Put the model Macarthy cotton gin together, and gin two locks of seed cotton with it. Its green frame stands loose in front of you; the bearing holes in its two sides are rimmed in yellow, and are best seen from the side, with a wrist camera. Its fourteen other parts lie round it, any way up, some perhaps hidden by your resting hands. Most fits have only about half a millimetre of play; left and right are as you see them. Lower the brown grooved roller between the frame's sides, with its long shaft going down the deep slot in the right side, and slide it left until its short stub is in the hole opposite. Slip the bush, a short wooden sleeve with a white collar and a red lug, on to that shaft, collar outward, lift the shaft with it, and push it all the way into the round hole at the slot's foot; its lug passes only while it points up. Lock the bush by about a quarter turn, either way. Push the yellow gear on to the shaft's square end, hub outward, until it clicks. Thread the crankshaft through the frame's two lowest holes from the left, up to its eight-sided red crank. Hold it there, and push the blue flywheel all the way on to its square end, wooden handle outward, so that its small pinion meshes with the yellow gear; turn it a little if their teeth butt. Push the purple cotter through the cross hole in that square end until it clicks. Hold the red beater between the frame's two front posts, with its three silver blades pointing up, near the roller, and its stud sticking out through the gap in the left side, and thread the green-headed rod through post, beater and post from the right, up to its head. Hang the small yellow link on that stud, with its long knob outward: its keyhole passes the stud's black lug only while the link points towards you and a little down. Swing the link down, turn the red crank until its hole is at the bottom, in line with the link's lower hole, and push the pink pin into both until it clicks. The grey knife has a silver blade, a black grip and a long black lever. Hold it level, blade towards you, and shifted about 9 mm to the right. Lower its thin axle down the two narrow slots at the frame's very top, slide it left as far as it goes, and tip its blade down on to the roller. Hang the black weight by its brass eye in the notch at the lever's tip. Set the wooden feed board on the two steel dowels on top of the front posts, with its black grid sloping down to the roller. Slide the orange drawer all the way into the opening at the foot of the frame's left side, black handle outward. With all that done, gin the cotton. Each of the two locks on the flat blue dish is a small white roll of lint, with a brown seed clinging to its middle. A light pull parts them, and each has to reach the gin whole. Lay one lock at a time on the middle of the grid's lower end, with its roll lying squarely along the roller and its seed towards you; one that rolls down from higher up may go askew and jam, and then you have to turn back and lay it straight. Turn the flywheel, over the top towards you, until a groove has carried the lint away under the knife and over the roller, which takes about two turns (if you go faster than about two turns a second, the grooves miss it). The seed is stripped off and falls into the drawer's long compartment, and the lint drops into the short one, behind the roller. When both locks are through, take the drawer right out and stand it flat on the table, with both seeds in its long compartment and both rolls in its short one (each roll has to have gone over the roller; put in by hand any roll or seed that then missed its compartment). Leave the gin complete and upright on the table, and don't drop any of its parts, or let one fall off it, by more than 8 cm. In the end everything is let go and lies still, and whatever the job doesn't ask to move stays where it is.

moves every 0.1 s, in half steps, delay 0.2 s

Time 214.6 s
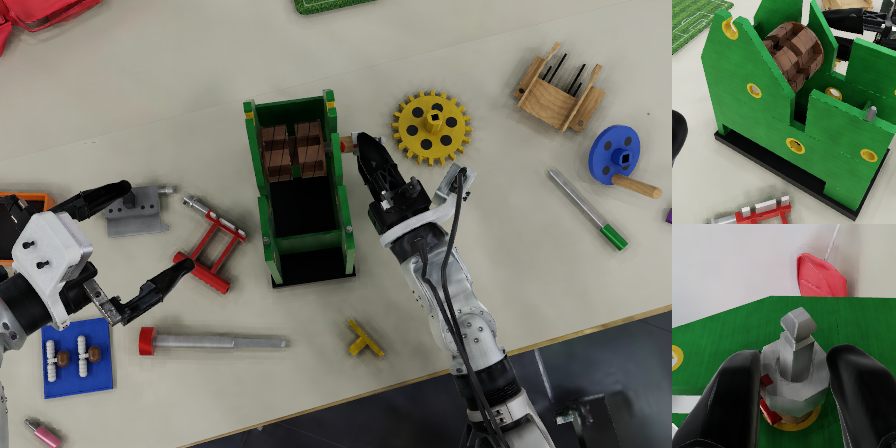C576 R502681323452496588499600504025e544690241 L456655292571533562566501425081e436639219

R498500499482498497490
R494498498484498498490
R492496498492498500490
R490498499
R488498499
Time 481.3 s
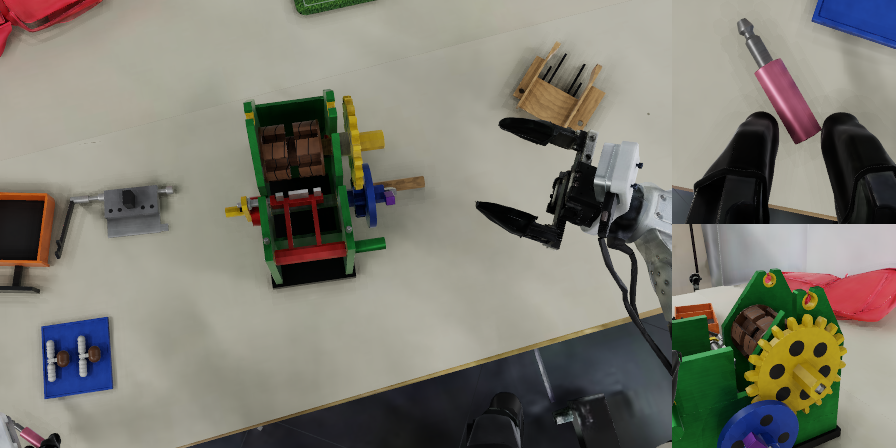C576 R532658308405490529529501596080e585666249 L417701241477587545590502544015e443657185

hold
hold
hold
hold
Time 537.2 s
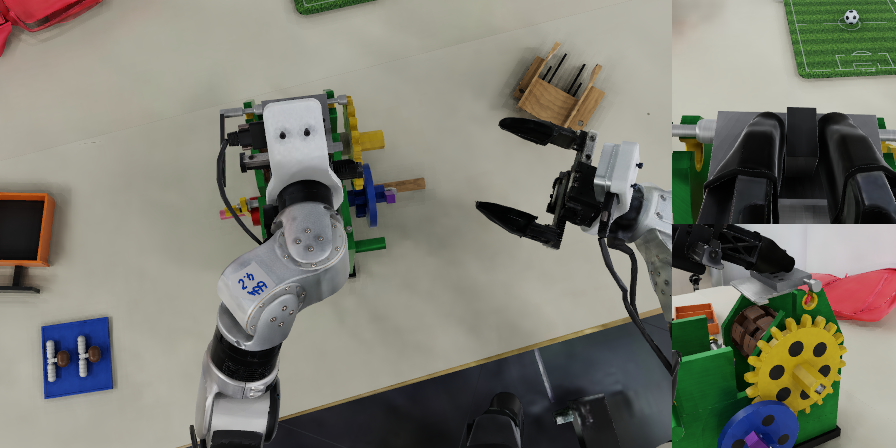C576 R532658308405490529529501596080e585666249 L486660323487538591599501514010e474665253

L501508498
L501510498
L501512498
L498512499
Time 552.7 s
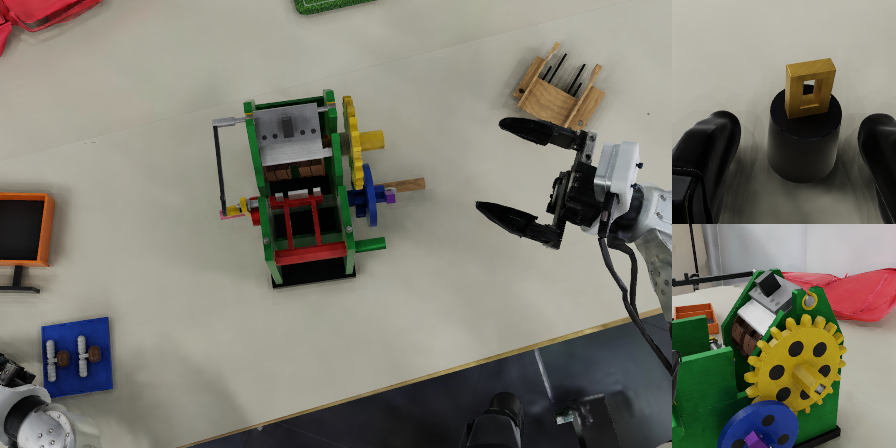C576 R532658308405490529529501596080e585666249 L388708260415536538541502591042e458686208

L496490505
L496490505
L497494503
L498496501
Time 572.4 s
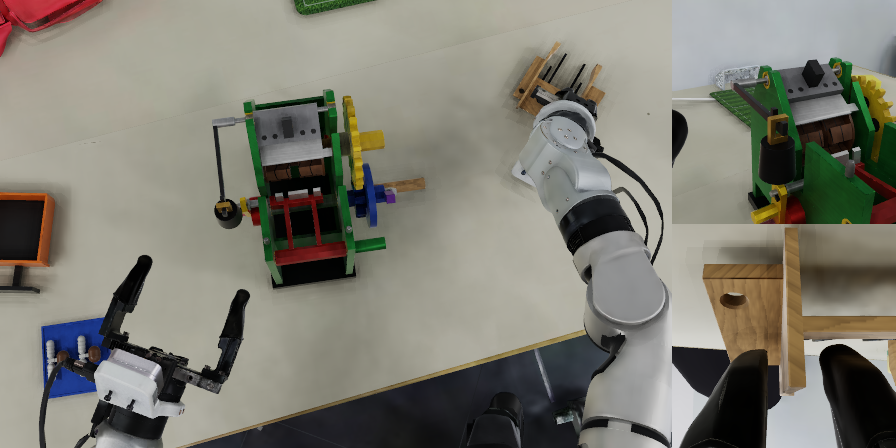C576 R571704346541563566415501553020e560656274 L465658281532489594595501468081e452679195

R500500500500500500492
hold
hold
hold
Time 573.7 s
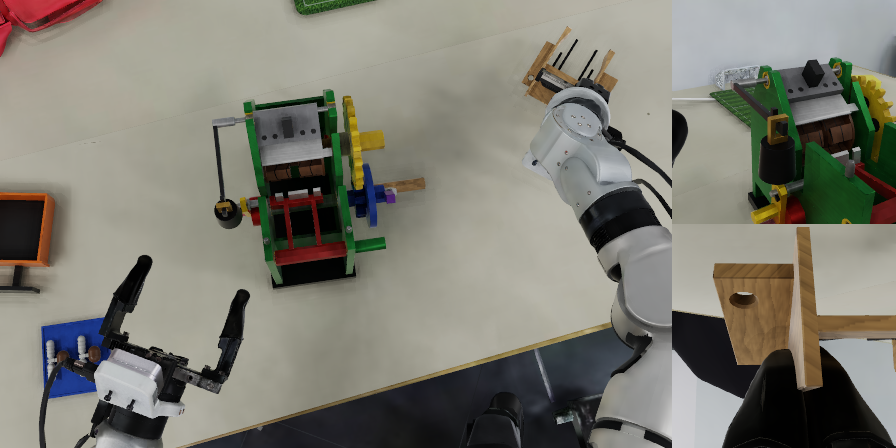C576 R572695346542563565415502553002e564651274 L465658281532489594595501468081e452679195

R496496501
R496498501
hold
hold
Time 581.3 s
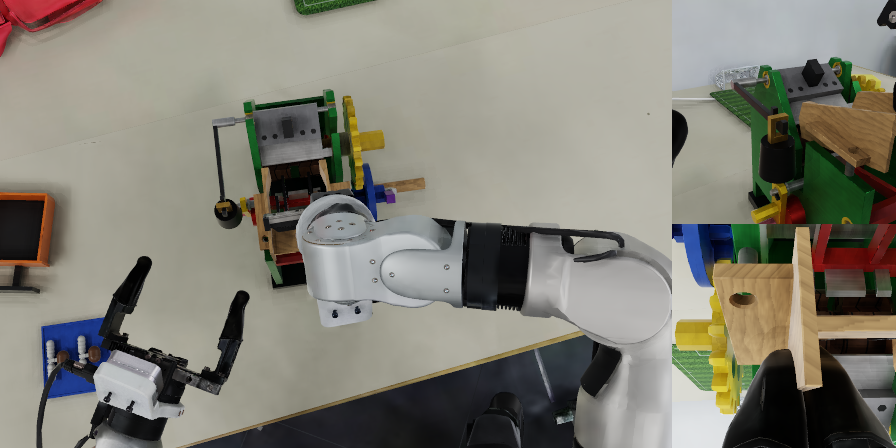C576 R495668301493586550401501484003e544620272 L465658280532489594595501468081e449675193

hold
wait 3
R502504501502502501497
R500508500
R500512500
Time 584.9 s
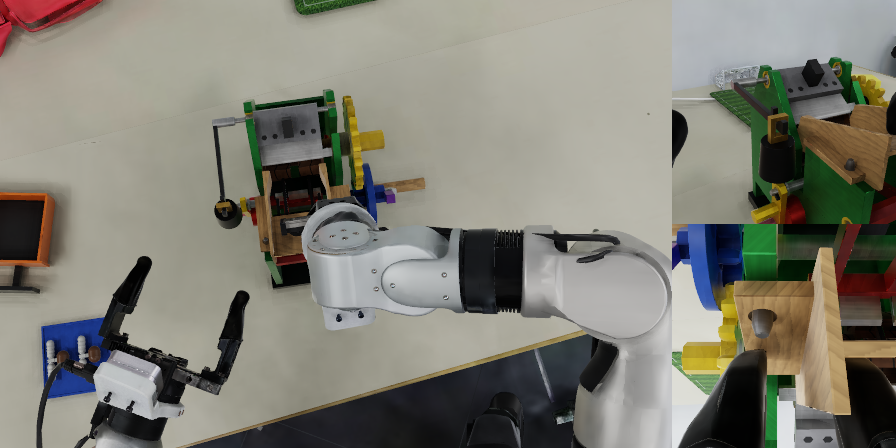C576 R496672301494586551401502485021e544621273 L465658280532489594595501468081e449675193

R496494501
R499464496 L482504505501484496469
R502436492 L462510508502470494469
R502442492 L467510507504474495481
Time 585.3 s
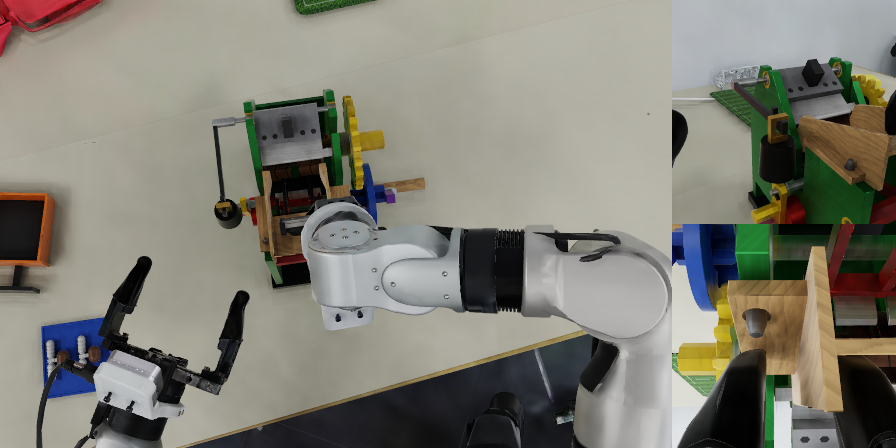C576 R495671301492586551401500485021e544620273 L464658281530489595595500470069e450676193

R509468492484502506500 L465510507503472497500
R514486494468506512500 L456512508504466495500
R516492494458508517540 L446516507502458492500
R514500494456506516540 L445516505502456492500
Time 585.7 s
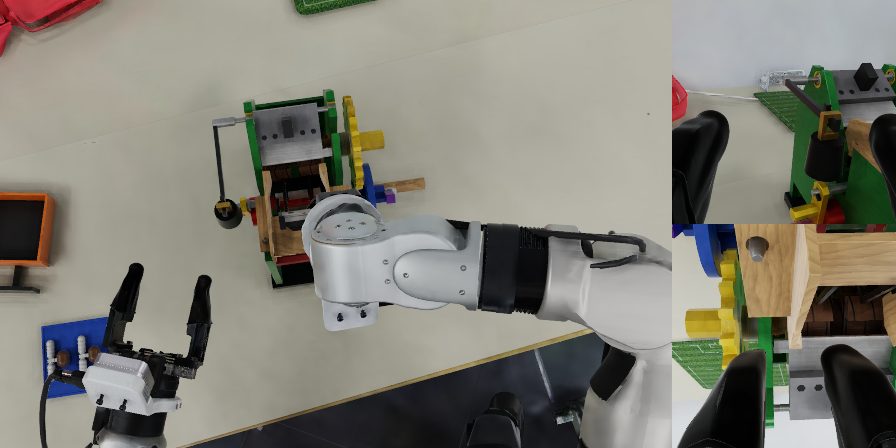C576 R496664300491588547401497486021e546618271 L458660282514487598599496486051e453678192

R514502494457506521540 L446514501502458492500
R514498496458506523527e520510504 L446516499503458490500
R513494498461506526515e522510502 L447516497503458488500
R513492498463506529505 L447516495501458488500e517516513
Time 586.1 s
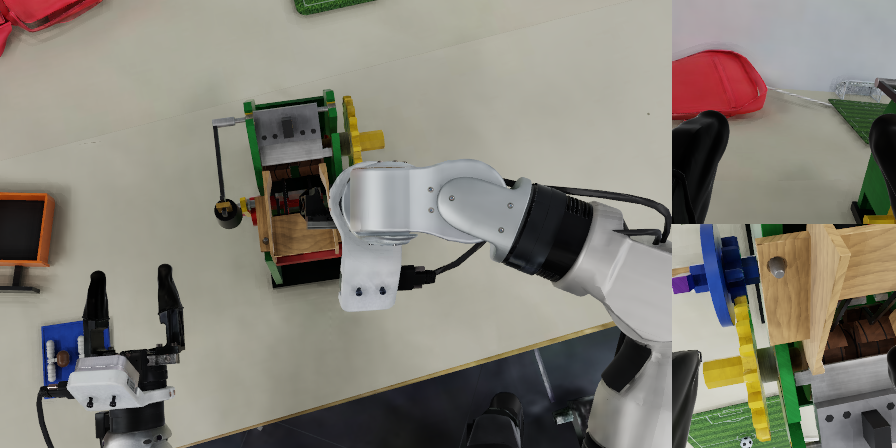C576 R499664299482596523402483494071e551621273 L448663282487487598599489512051e457682193

R516490502464508531500 L449516496499458487500e512514518
R514486502466508532500 L451516496498460487500
R515482504469510535500 L453518497498460485500
R515480504471510535500 L455524497495462482500
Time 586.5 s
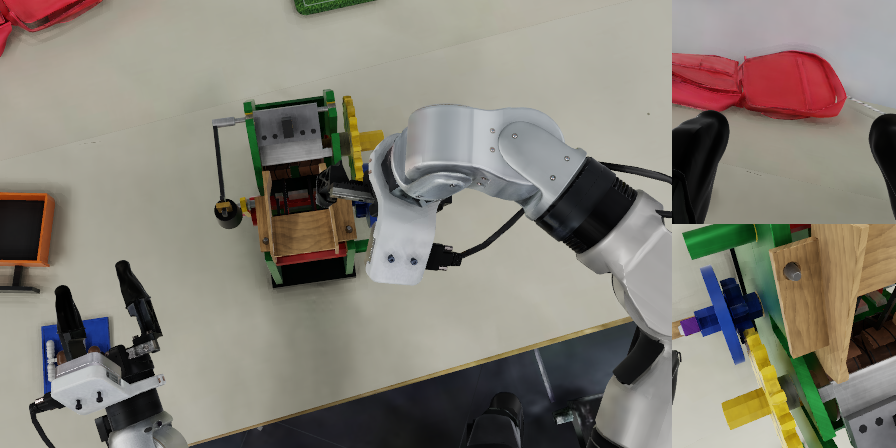C576 R503664300465594501406466507080e556625274 L436667281457489589589479541051e461685196

R517480507471512535500 L456526500493462481500
R517482507471514535500 L458526502491462481500
R518482509469518535500 L461526505489462480500
R516482509470518533500 L463528506489464480500
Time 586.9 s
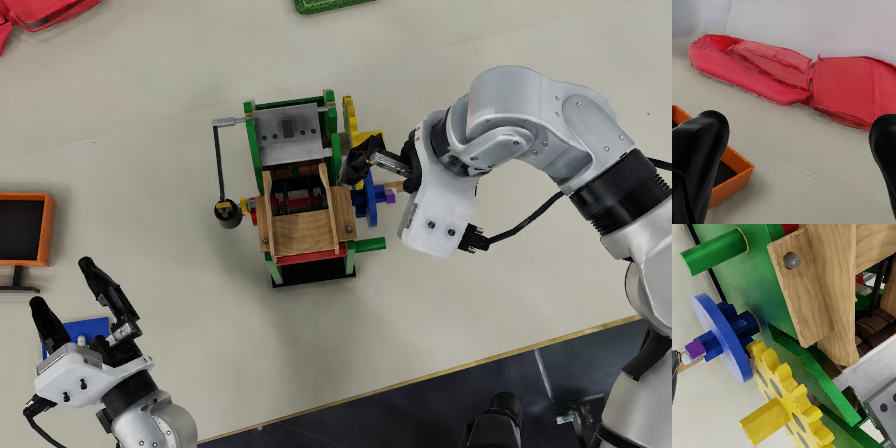C576 R507662302447584488416451523080e560630274 L428671281436498577574471561051e463688203

R514482508472520533500 L464526508487464482500
R514482508472520533500 L465526513485464481500
R513482506470520533500 L466526517481464480500
R510482507470520533500 L468526518479466479500
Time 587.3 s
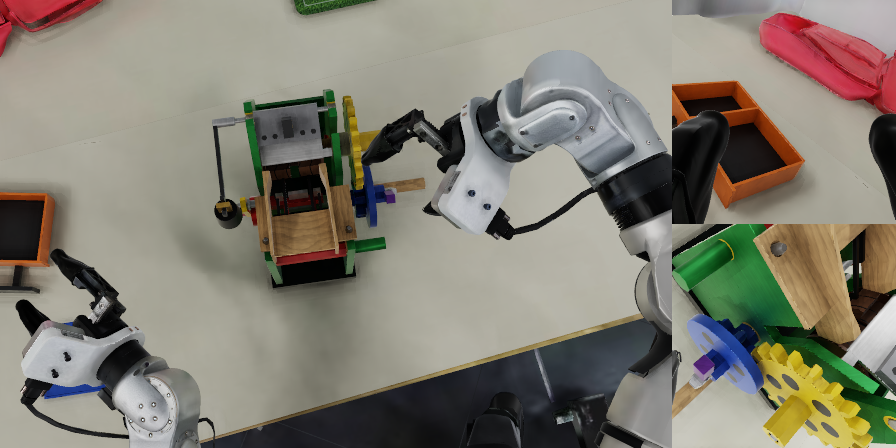C576 R511661304431570482430442543080e564635274 L421675283421512560554467577051e464688214

R515484506468520530500 L469526520476466481500
R517486507466520530500 L471526523476468481500
R516486502465520527500 L471528521474468482500
R516488501465518527500 L473528521471468483500
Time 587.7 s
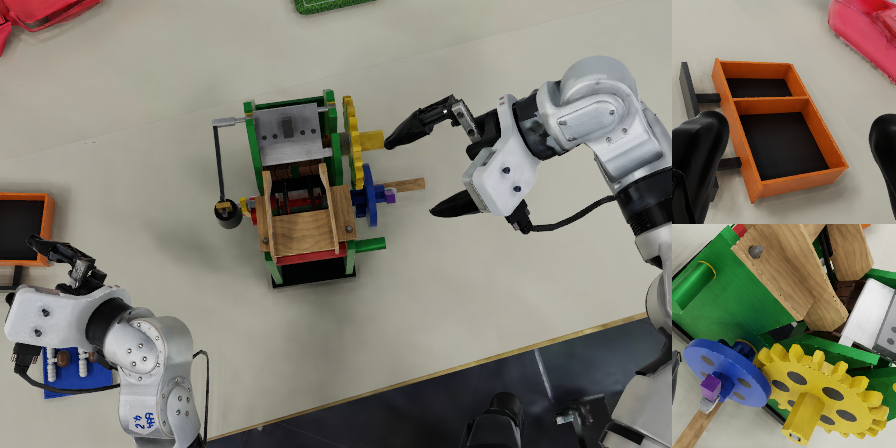C576 R514661305418554480447442562080e567639273 L415679286413530540532471590051e465685228

R516490496463516527500 L481528522468472487500
R514490494463514529500 L489530524466474488500
R517488492463514529500 L493528523464476488500
R515488492463514529500 L497526524463478490500
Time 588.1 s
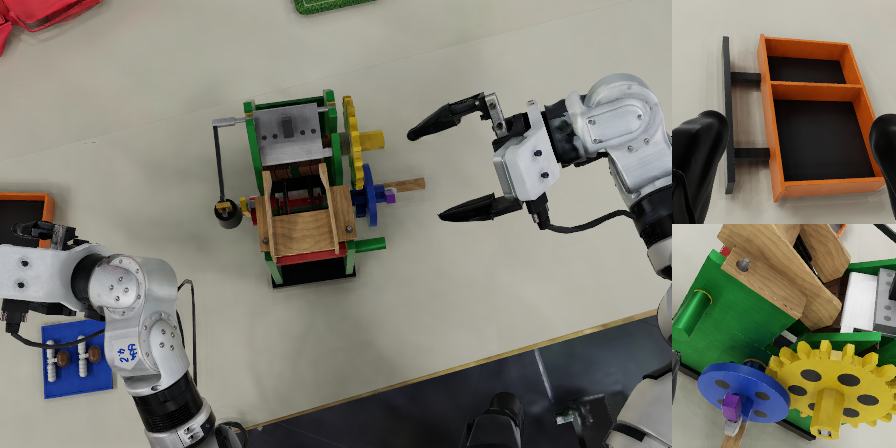C576 R518661305409537480463452579080e571642271 L411685290412545517511485598051e464677240

R514484496465518529500 L500516515474488495500
R512484501466520530500 L500500506487496502500
R513484504468524530500 L500486506498500506500
R513482506471524529500 L499476510502502509500
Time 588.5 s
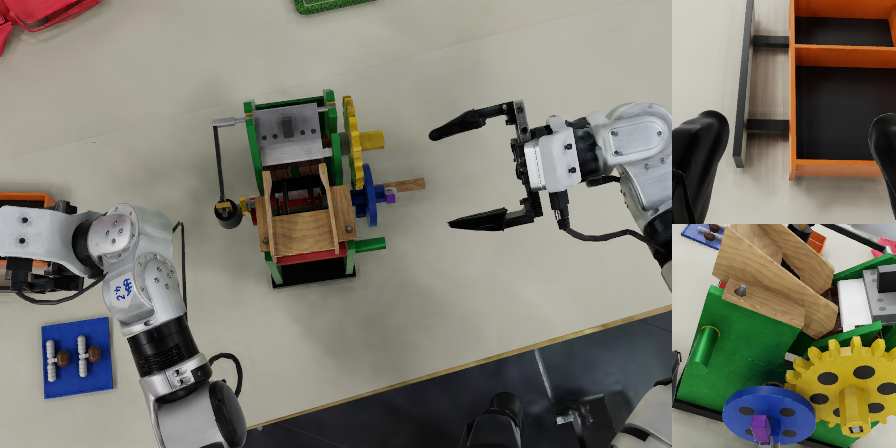C576 R521660305403518485479466592080e575645268 L410691291416554500501501600051e464669247

R515482506473528530500 L501476513502502509500
R516482509473530528500 L500472515502504509500e512492510
R521488508474530524500 L501478513502504507500
R519488507479528521500 L501488504
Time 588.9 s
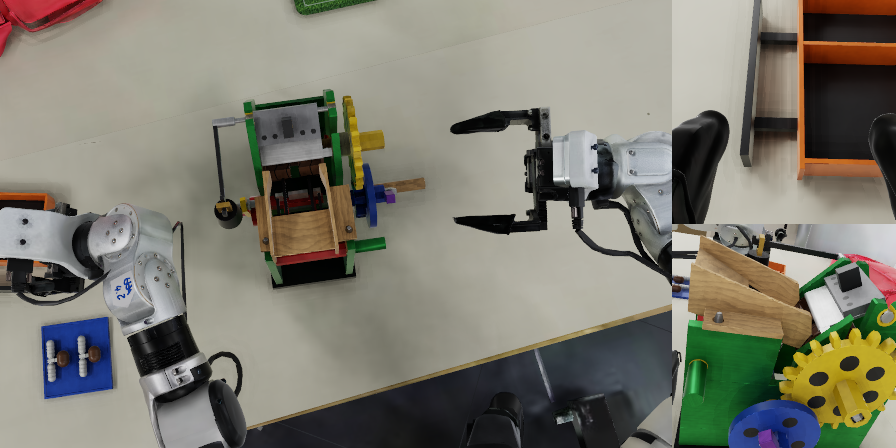C576 R524659306400502500500481598080e580645264 L410690292414552500501501600051e465669248

R517492505485522516500 L499492502
R515494504488518511500 L503498503
R515496504489518509500 L503502503
R518498503487518509500
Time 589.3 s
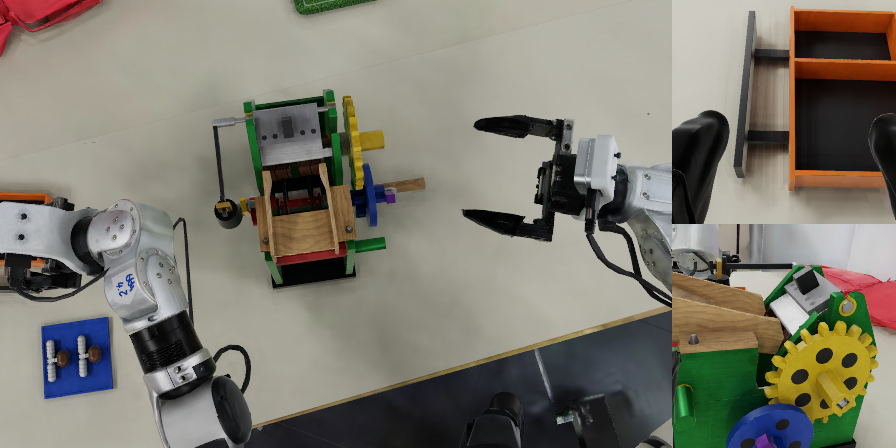C576 R528659307401493515516492598080e584644260 L410688292414551501502501600051e466668248

R518498503487518509500
R512498501490514507500e514502481
R506498500495508505500e510506486
R501494498
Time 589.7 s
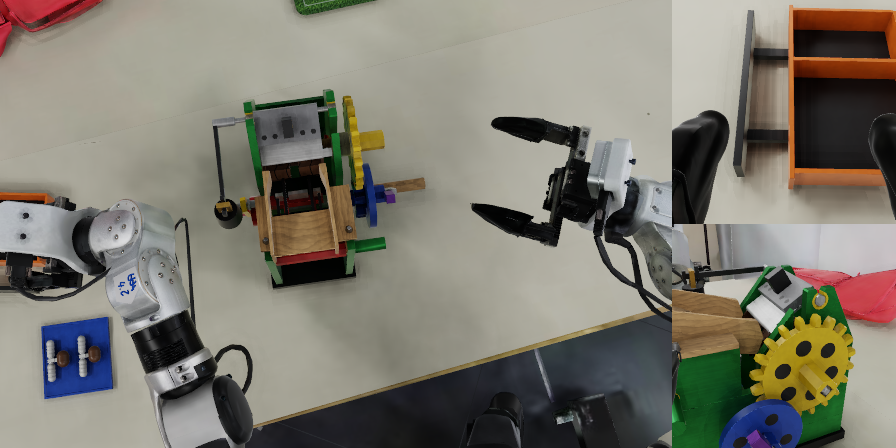C576 R531659308404491527527501596080e585643257 L410688292414550501502501600051e466668249

R494486498
R499496498
hold
hold
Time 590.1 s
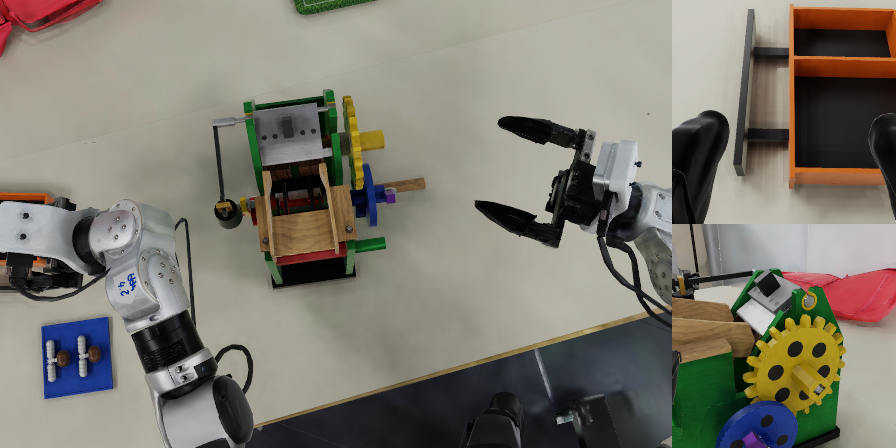C576 R531658308405490529529501596080e586643256 L410688292414550501502501600051e466668249

hold
hold
L499520489500500500471
L498540479500500500471
L496550472502498501483
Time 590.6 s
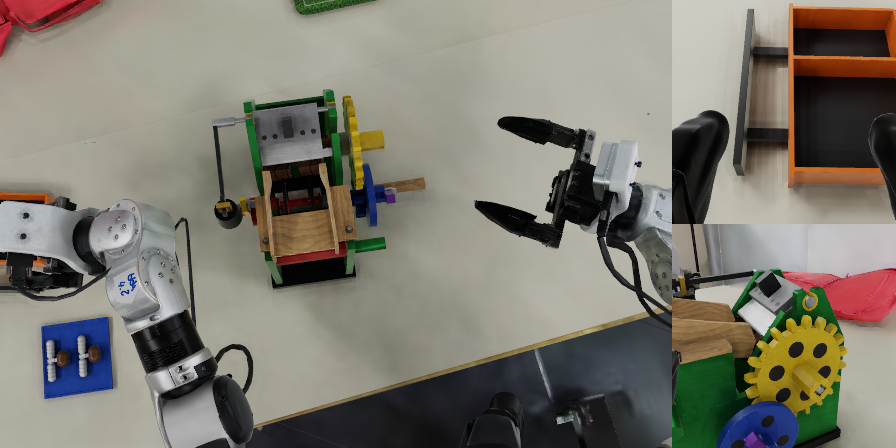C576 R531658308405490528529501596080e586643256 L410689292414551501502501600045e466669248

L493548473
L491550474
L489548474501500502500
L492532483
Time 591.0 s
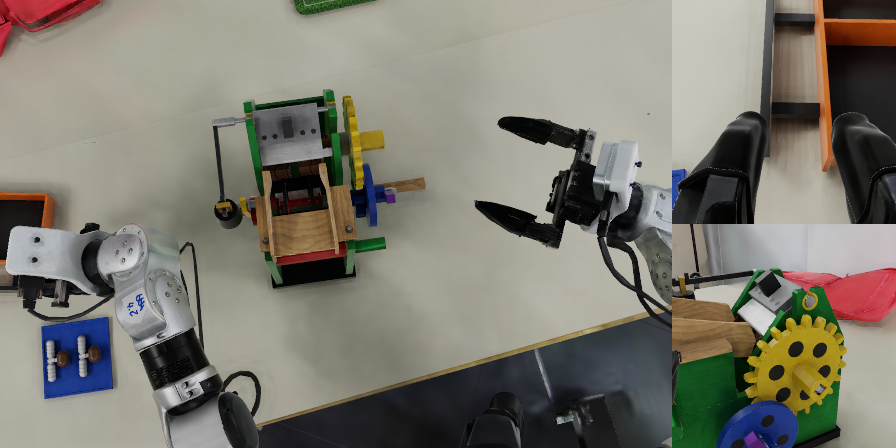C576 R531658308405490529529501596080e586643256 L410699287414551501502502600022e467674244

L486526490
L481524493
L479524492
L479516492
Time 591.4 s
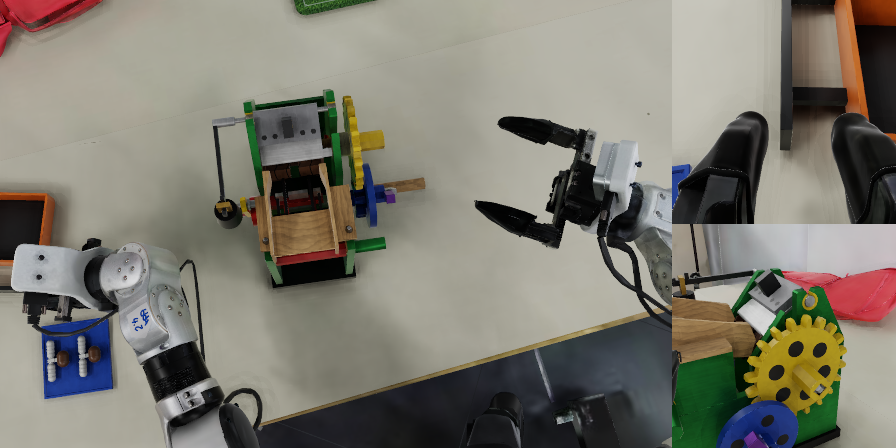C576 R531658308405490529529501596081e586643256 L408704286414551501502501600022e466676242

L483514495
L483512493
L485510496
L485510496
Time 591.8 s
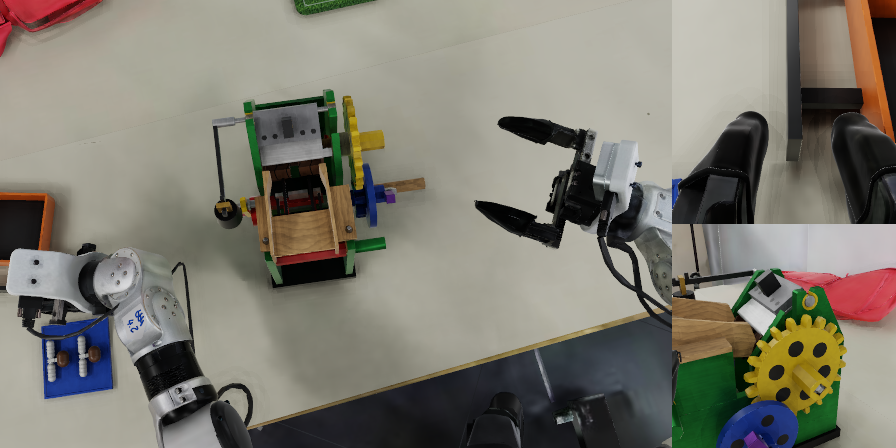C576 R531658308405490529529501596081e586643256 L406707285414551502503501600022e465675243

L485510496
L488508492
L491504493
L493500494
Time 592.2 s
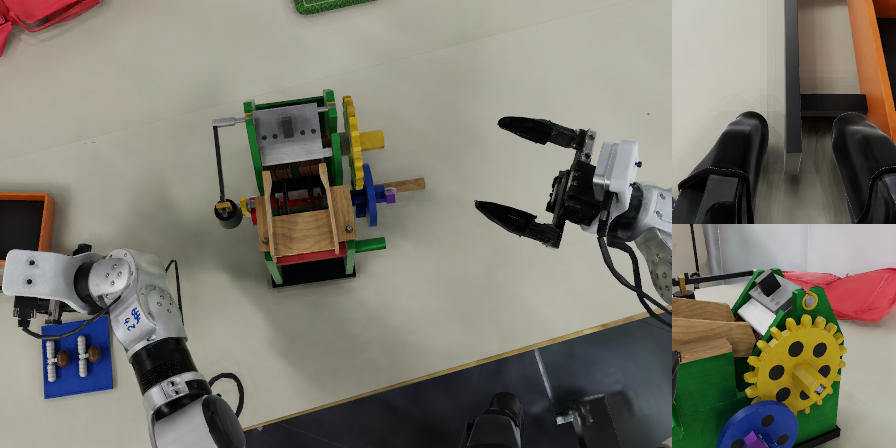C576 R531658308405490529529501596081e586643256 L404709285414551501503501600022e463673244

L495500495
L495498496
L493498494
L495500496
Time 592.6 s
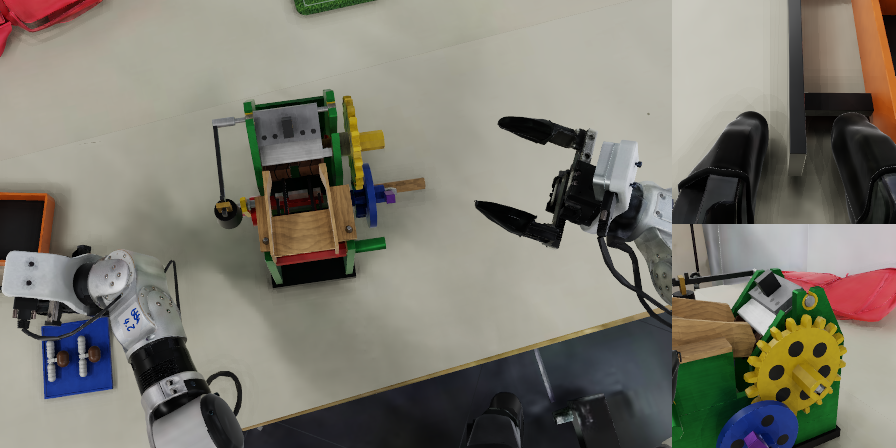C576 R531658308405490529529501596081e586643256 L404709285414551501502501600022e463673244

L497500497
hold
hold
hold
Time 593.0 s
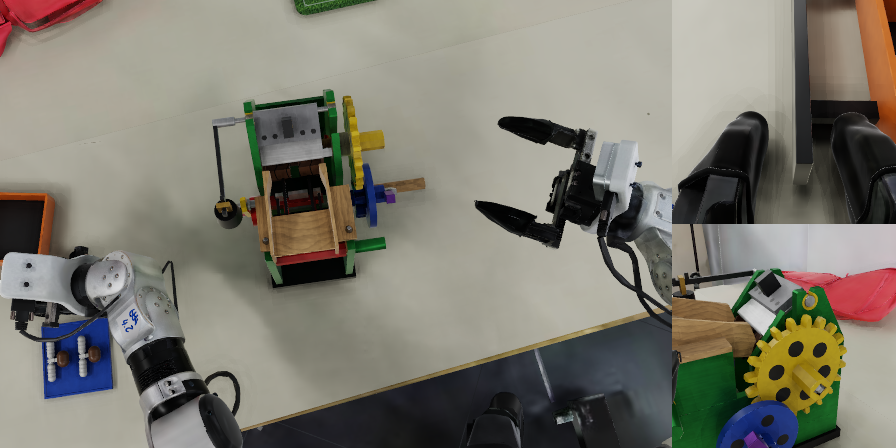C576 R531658308405490529529501596081e586643256 L403709285414551501502501600022e463673244

L500500500499500502478
L500500500499500502478
L500502500500500500490
L502502501498500499495
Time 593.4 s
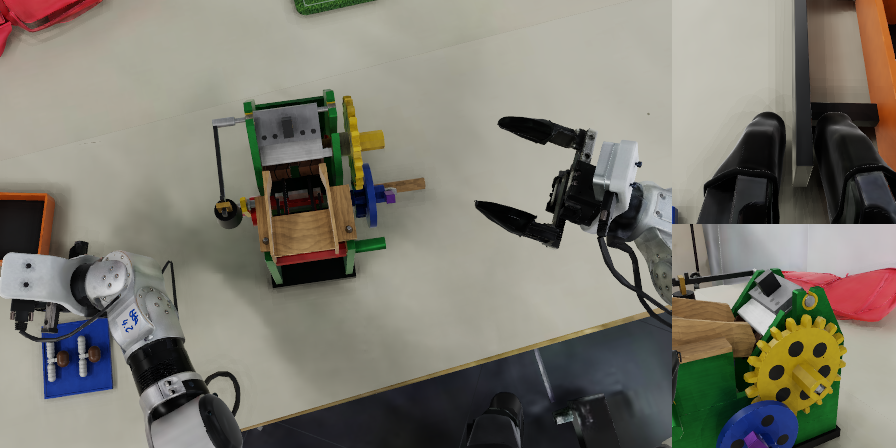C576 R531658308405490529529501596081e586643256 L403709285413550501502501600008e463672244

L502502501498500499495
L502502501498500499495
L502492501
L502482501
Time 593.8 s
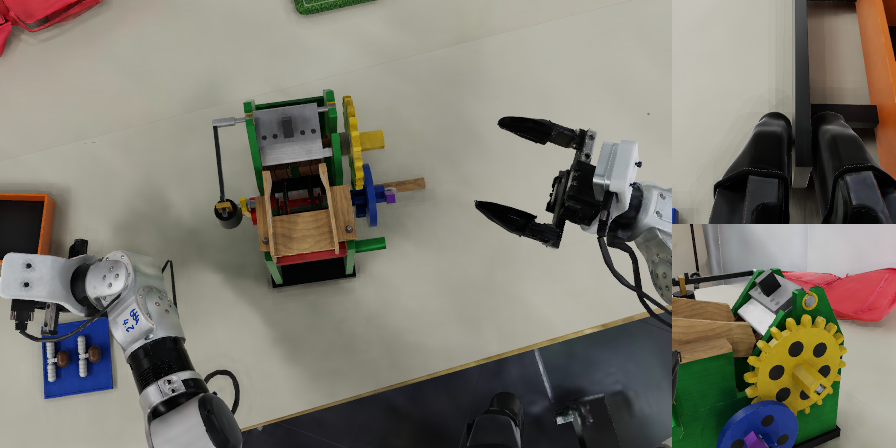C576 R531658308405490529529501596081e586643256 L403709284413550500501501600005e463673244

L501458502
L501436504
L500446506
L500470506
